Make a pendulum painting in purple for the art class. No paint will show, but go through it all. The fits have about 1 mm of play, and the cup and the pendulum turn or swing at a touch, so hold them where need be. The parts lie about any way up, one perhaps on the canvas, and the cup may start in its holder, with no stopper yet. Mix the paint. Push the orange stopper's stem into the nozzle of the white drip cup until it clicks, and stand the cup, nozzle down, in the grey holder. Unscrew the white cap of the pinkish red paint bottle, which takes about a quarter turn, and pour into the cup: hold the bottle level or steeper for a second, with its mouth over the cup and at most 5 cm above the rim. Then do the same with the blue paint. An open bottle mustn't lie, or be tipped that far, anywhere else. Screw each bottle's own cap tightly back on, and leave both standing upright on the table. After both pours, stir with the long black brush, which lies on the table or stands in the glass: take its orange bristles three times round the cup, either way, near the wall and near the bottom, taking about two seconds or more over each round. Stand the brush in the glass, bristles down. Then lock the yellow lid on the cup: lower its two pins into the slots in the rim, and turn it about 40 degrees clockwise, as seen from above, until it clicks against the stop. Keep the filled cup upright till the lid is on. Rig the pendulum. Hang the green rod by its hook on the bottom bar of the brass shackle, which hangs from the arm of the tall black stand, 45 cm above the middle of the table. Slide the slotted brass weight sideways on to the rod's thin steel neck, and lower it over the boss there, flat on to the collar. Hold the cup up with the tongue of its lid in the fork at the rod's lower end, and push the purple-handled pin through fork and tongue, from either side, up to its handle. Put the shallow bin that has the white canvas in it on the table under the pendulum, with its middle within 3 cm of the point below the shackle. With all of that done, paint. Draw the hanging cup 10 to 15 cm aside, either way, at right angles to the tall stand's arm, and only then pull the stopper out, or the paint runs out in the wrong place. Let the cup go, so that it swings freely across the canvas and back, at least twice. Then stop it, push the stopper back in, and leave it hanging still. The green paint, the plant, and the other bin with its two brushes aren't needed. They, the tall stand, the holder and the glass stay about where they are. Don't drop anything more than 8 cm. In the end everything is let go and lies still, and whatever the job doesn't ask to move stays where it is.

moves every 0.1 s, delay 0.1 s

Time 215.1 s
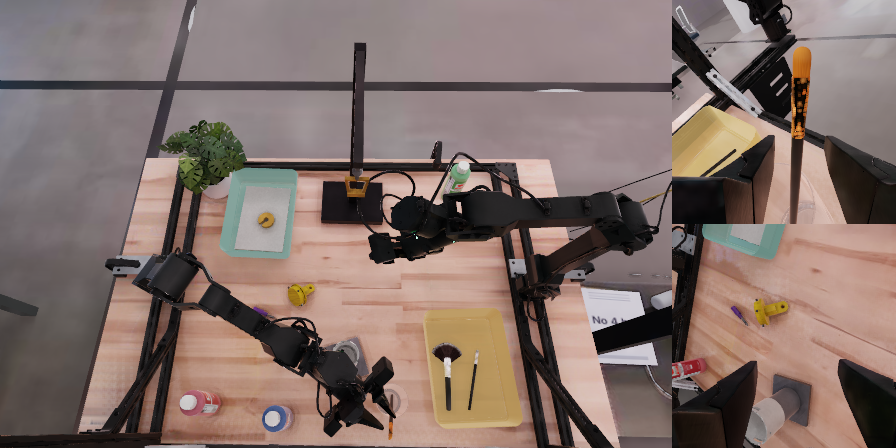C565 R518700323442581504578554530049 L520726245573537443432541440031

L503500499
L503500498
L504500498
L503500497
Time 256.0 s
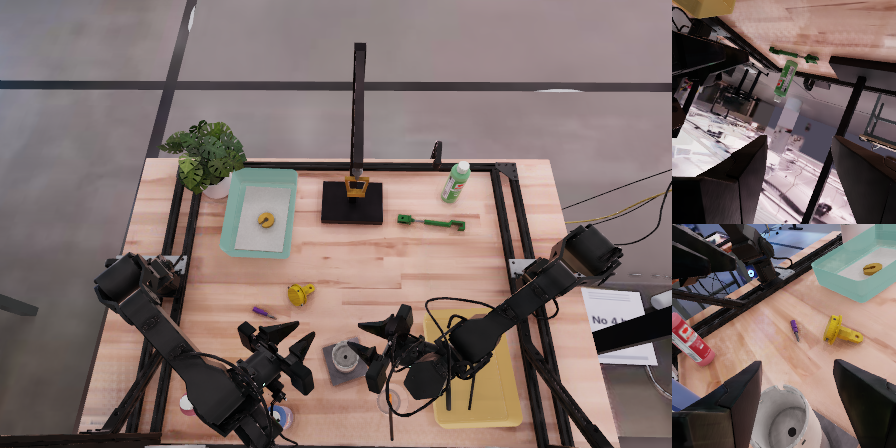C565 R503712286415537537549534580043 L480699288566535566425538555039

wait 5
R499501501499500500500
R495504501496500499500
R490507503492501499500
R486511506487502498500
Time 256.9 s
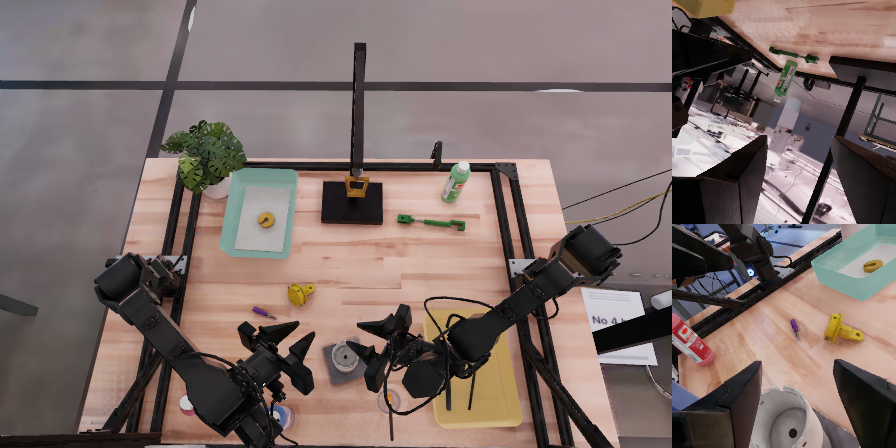C565 R502713287415540535550537578043 L480699288566535566425538555039

R483514508483502497500
R481518510479503496500
R479519512475505496500
R478521514472507495500
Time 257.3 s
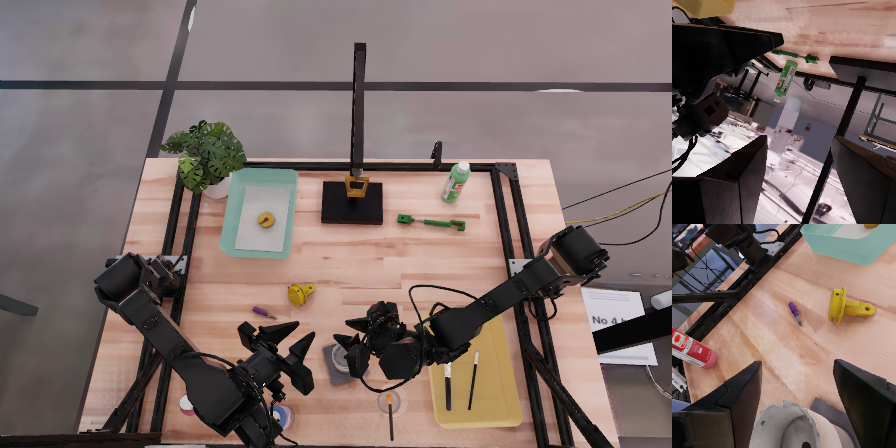C565 R494722292420555526558557558043 L480699288566535566425538555039

R477522516469508494500
R479524518468510493500
R481523521466512492500
R483521522464514491500
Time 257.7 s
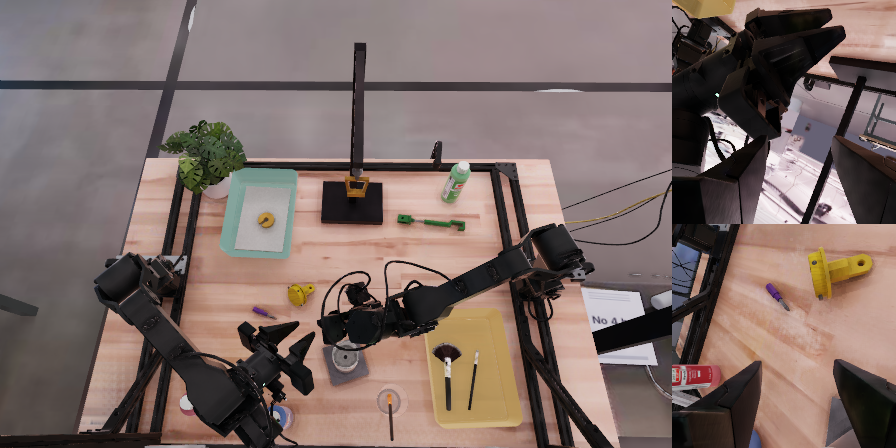C565 R487730299428568513569568523043 L480699288566535566425538555039

R485520524463515490500
R487518524464516490500
R490516525465517490500
R493513525465517489500
